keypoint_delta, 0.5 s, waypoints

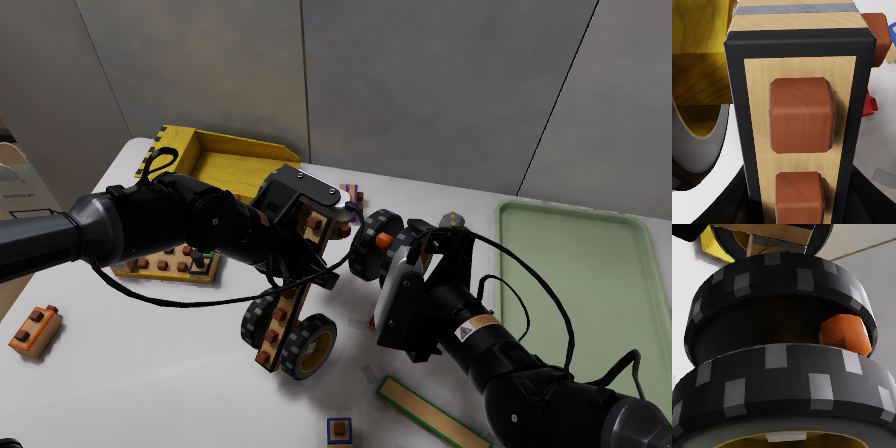R 82 490 332, -37 32 87, 22 -88 42, 90. L -36 532 363, 42 85 32, 76 -14 -63, 31. Camera 693, 0 78 62, 100 0 0

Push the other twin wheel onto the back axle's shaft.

R487505503514459524493529485 L500500500476504520524495481
